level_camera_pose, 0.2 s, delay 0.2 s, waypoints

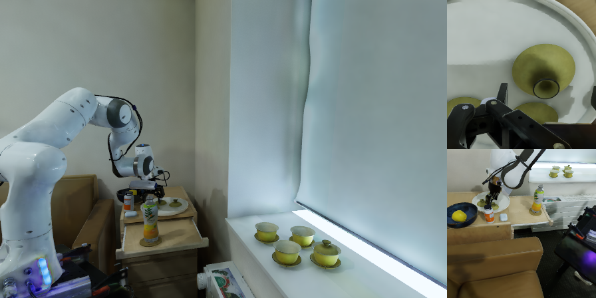R -399 480 1413, 3 97 26, -98 -2 18, 85. Camera 558, 0 13 99, 100 1 0
R400620603503597526402498518085

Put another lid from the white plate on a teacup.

R400620603505597525402500519084
